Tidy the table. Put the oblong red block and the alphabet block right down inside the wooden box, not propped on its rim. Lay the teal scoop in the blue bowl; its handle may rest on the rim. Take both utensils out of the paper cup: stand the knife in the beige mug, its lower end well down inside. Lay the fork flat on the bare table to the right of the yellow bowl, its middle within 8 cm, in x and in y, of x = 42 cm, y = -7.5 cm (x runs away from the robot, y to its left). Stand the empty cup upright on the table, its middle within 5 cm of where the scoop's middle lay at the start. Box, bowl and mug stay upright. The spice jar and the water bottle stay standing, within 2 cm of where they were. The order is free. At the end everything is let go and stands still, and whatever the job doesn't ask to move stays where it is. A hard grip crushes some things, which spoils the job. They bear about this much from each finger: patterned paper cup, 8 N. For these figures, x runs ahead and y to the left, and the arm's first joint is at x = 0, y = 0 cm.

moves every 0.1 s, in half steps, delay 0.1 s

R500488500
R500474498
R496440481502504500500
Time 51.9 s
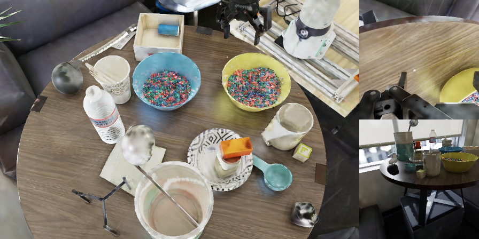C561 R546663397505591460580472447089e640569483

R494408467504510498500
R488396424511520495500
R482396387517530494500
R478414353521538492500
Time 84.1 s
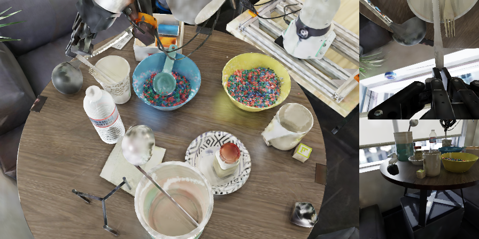C561 R441624361437577492510498401008e586575424

R474366495498498522492
R486364498500500518492
R496360498501500512492
R508372499
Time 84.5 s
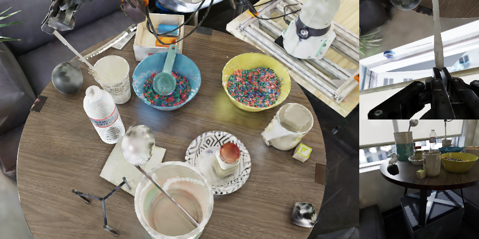C561 R437604360429570491510497401008e586575425

R514386498502502502492
R545414489
R573436480502502498492
R618462469502504498492
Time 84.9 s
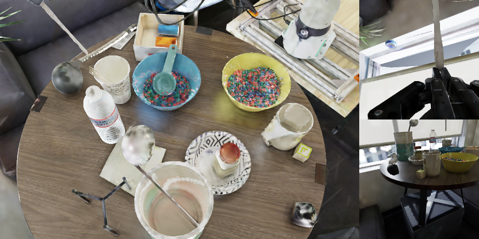C561 R441589359428569492509498400008e588573425

R653478464502506498492
R679500463500506496492
R695516467501506494492
R698528473499504494492
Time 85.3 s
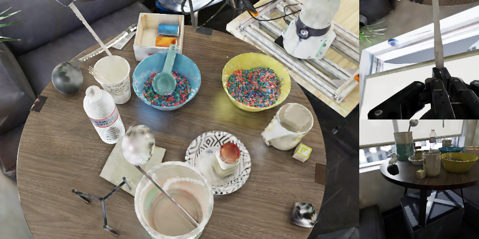C561 R461585350426567497504500400008e598568429

R700534475499504494492
R700538475499502494492
R698538477498502496492
R696538477500504496492
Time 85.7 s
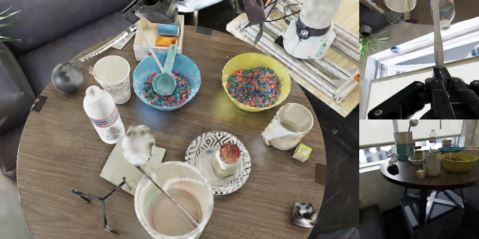C561 R488589343426568499501499400008e608563437

R691538479
R685538478500504498492
R677538479500504500492
R669538480500506500492
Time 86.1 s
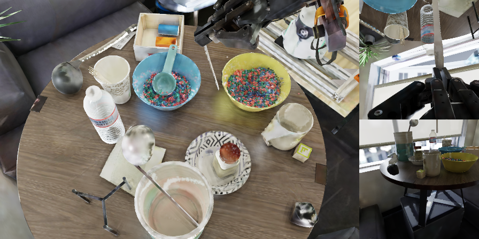C561 R516594336427568501498499400008e614561443

R665538480
R655536483502506500492
R645534484
R618528489
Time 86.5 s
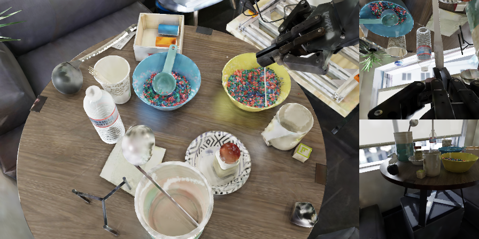C561 R540600330427568503495499400008e618561444

R593522492502504500492
R567516497
R548514499
R530510501
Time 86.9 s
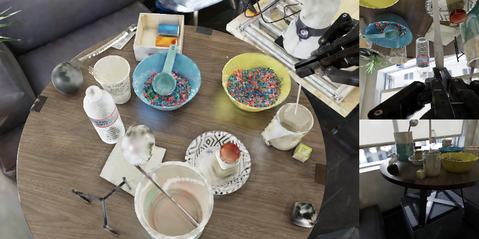C561 R552602328426568504494499400008e620561444

R518508504
R510508505
R508506505
R508506505
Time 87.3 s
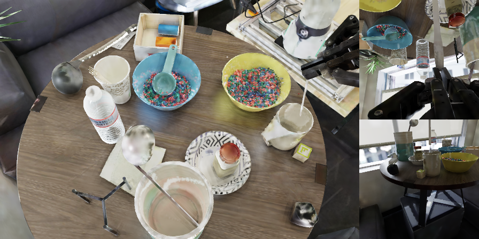C561 R553603328426567504494499400008e620561443

R508506503
R508504503
R504504502
R502502502
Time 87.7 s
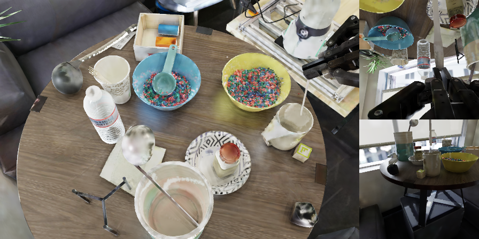C561 R554603328426567505494500400008e620561443

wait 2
R502514500
R502528500
R504564500
R504596498
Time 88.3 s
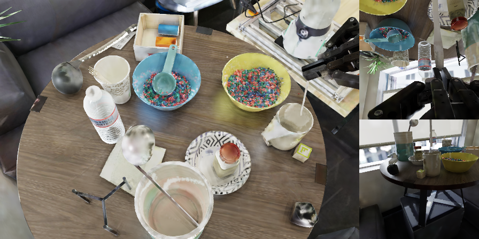C561 R555606329427568506493501400008e620561443

R505612494
R503614492
R503598492
R501582490496496504492
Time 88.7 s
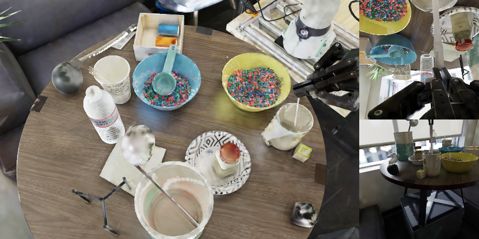C561 R556624329428569508491502400008e620561442

R499560490496496504492
R499542490496496504492
R497522488496496504492
R495508487496496504492
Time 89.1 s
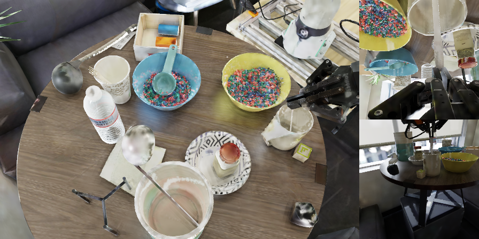C561 R557633330428569508491502400008e620561441

R493498487496494504492
R491496487498494504492
R491496487498494504492
R493496487498494504492
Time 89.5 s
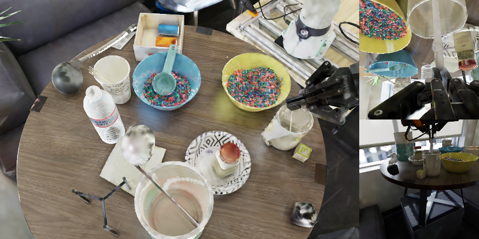C561 R557633329428569507491501400008e620561441

R495498489498496504522
R497498494498498502522
R498500498500498502521
R500500498500500502512
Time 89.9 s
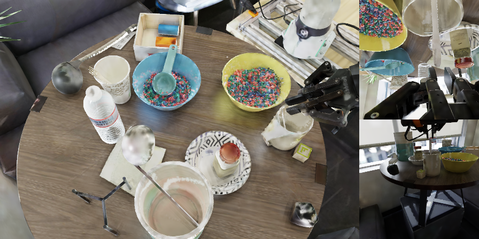C561 R556632328427568505493500400027e620561441

R506492499
R514482500
R534470498498504496500
R555458498497508492500
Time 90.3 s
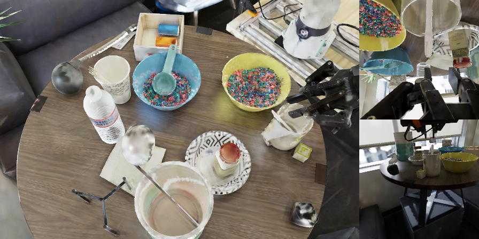C561 R558632327426568504494500400030e620561441

R582480489494522479500
R603506481493534469500
R607544461490544459500
R601574443491550453500
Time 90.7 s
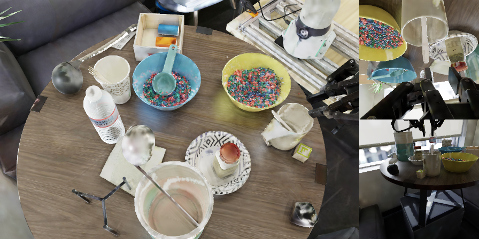C561 R570631326436576507483495402030e620562438

R573600438491550453530
R549614439493550453530
R525606452496544459526
R511592459496538463517
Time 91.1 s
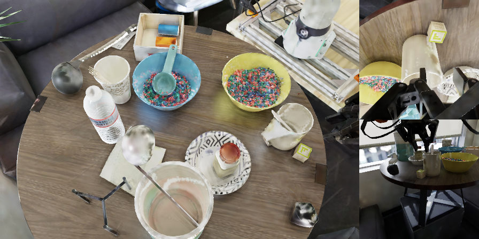C561 R579647319457589516459496409051e618565427

R504562466495528473508
R507540475494520479500
R510518481496512485500
R514504485497508490500
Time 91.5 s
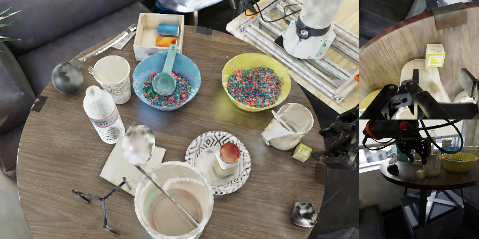C561 R578657316468593518449499414060e616567421

R513496487499506492500
R513496489501504494500
R513498491501504494500
R513498491501504494500
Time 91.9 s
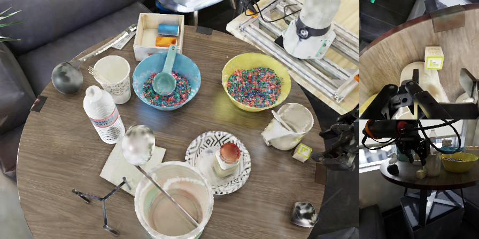C561 R579656315469594517448499414060e615567420

R509498493
R506498497
R504498500
R504498502
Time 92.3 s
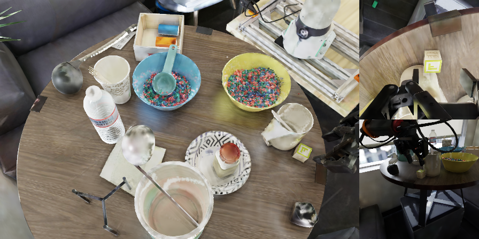C561 R580656314471594517447499415060e615568419

R502498504
hold
hold
hold
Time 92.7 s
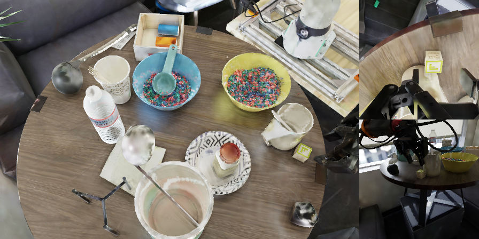C561 R580657315471594518447500415060e615568418

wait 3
R498510504
R493520505500496500500
R487542511
R482560514
R478570514498494500500
R477570512498494502500
R479558510498494502500
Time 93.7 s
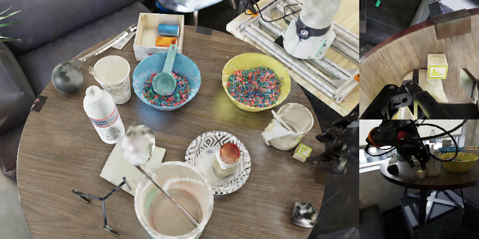C561 R578664317472594520447502415060e615569418

R481544508498494502500
R485528504496494504500
R488516501496494504500
R490508501496494504500
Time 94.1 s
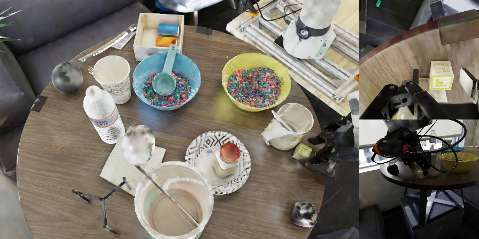C561 R577669317473594520447503415060e614569417

R490506501496494504500
R490506501496494504460
R490506501496494504460
R492504503498496502460
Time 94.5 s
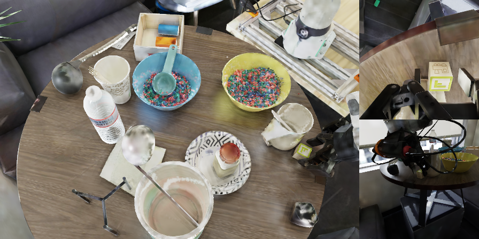C561 R576670317472594519448501415046e614569417

R495500506498496502460
R500496504498498500463
R504494504500498500471
R508480499500500500471
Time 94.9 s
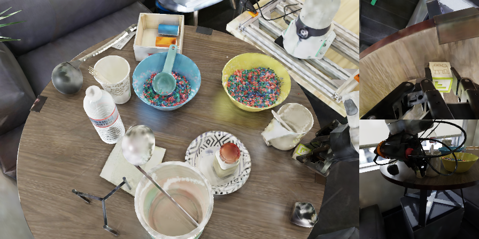C561 R575670317471594518449500414029e614569418

R511464491500500500471
R520432480
R525406471
R523382472504500498490
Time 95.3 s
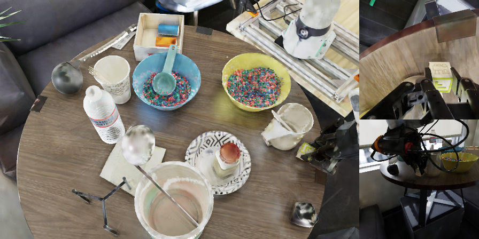C561 R577664316470594516450498414029e615568419

R521374476
R507354491504496496490
R495340506504494496490
R473334529505490494490
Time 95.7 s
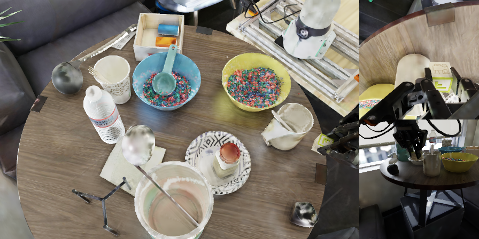C561 R577643314468593515452498412029e616566423

R454336549505488494490
R421372582505486494490
R396406605505486494490
R376452627505486494490
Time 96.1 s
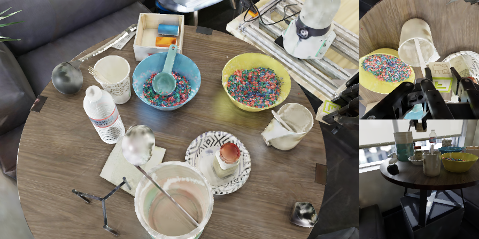C561 R567620323467593512460498409029e616564432

R368488643505484494490
R365518648502484496490
R367536649500484496490
R369546649500484498490
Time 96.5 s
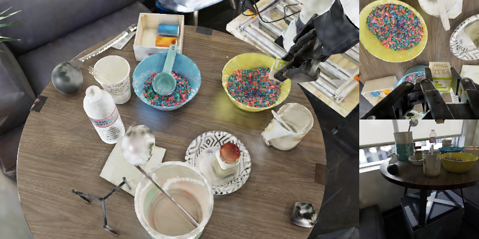C561 R544618345467594512466500406029e617561445

R372550645500482498490
R372554643500482500490
R370556639498482500490
R370558637498484500490
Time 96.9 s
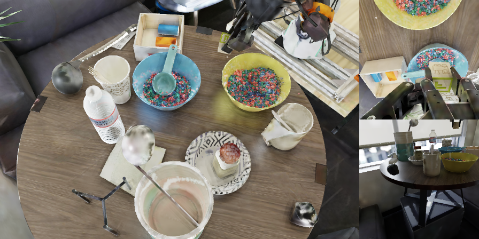C561 R522626368467594510474501403029e618561456

R371558633498484498490
R374560627500484500490
R376560619500484500490
R381562610500486500490
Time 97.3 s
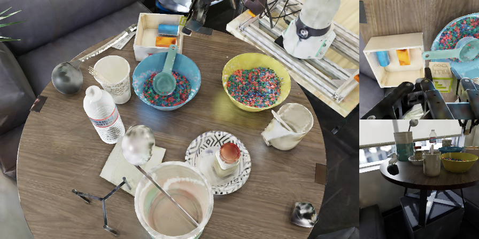C561 R502635389466594506482500402029e617561461

R382562604502488500490
R392560585502490500490
R402558570502492498490
R423546546500494498490
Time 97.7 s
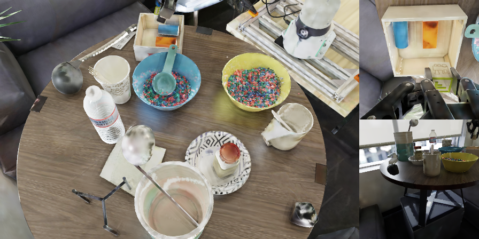C561 R488644406465594504489500401029e614561460

R438536530
R457520511
R468508499
R475498493
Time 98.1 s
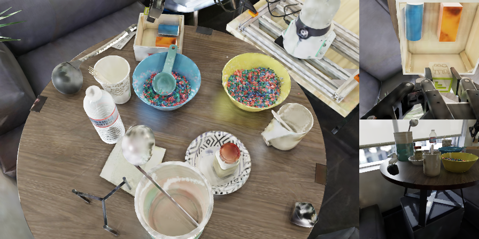C561 R483649410466594503491500400029e611561458

R477496491
R479494494
R479494494
R478494496
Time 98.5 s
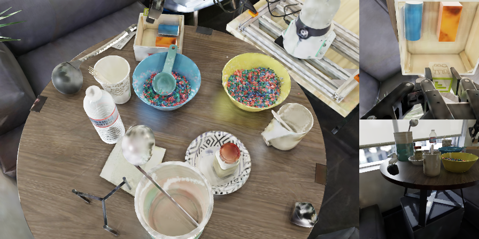C561 R482649410466594502491499400029e610561457

R482496496
R488498497
R496500498
hold
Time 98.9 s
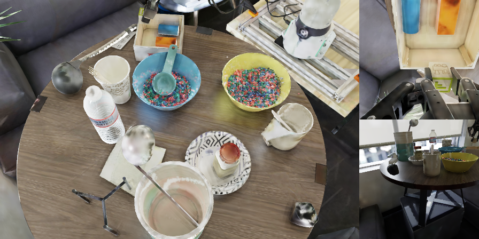C561 R479649409465594503490500400029e609562455

R506500501
R508498503
R508498503
R508498503
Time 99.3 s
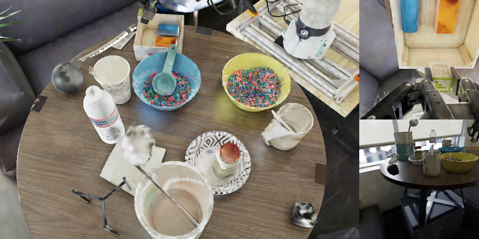C561 R479649409466594504490500401029e608562454

R508498501
R506498501
R506498501
R506496501
R504498500
R504498500
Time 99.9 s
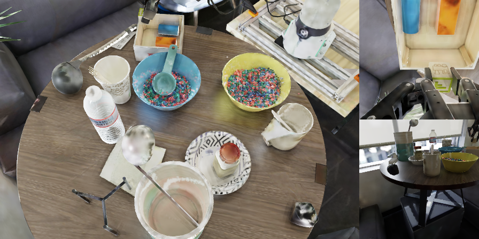C561 R480649409466594504490500401029e608562455

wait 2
R502504500
R502504500
R504518500
R504532500
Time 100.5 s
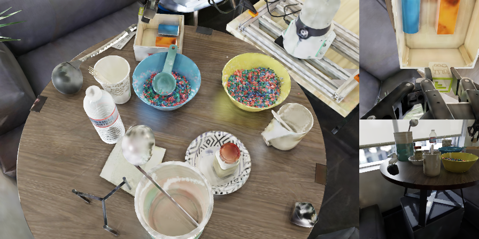C561 R480649410466594503490500401029e608562455

R502564500
R496588498
R490594499
R486594498
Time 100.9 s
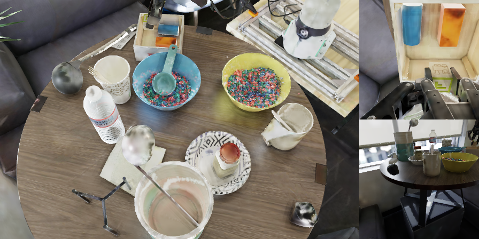C561 R482658410468595503491500400029e607562454

R482574498
R482558498
R482536500
R482520500
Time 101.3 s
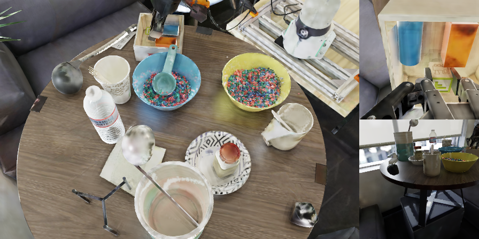C561 R482667409468595504491501400029e605562451

R482510502
R482508502
R484508502
R484508500
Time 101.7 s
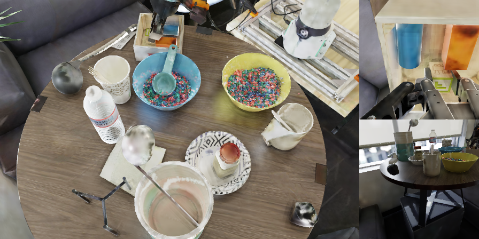C561 R482667409468595503491501400029e604562450

R486508500500502504514
R490508501500502502509
R494490499500500500509
R498474500
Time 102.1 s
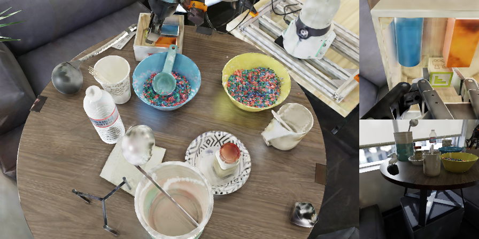C561 R480668410466594503490500400038e604563449

R498434498
R498400498
R491366473501492508500
R483344450500486516500
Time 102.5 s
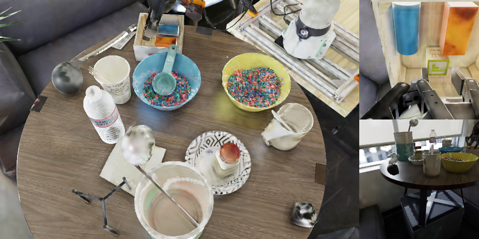C561 R478660408464593502490498400038e605562450

R467352416501478524500
R455370393503472530500
R440402369504470535491
R426428351506468537491
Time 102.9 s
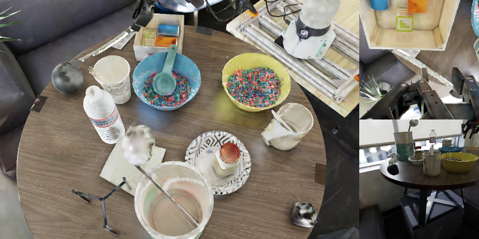C561 R472639393451587494502494400035e606562450

R418454350508470537494
R411470354508472535500
R417482374509476531500
R425488393509480527500
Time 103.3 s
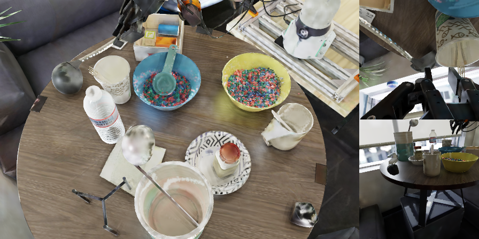C561 R463634371438577486516495401029e601564441

R442490421508484521500
R458488443508488517500
R471486467509492511500
R484484482507494507500
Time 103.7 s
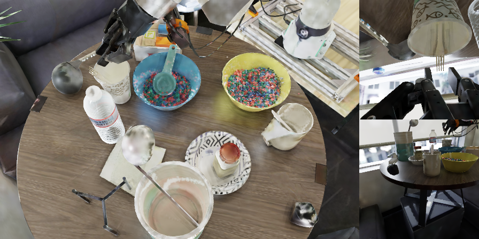C561 R456635362433572483522497402029e596567433

R489484489508494505500
R493484493508494505500
R495486493508496505500
R495488493506496505500
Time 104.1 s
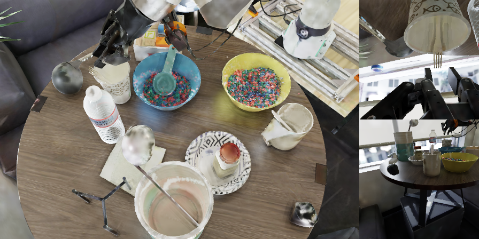C561 R455634361432571483522498403029e596568432

R496490496506496503500
R498494496
R498498498
hold
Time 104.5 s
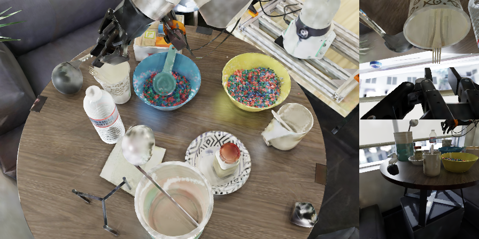C561 R455633360431571483524500403029e595568431

hold
R502502504
R502502504
R502500504
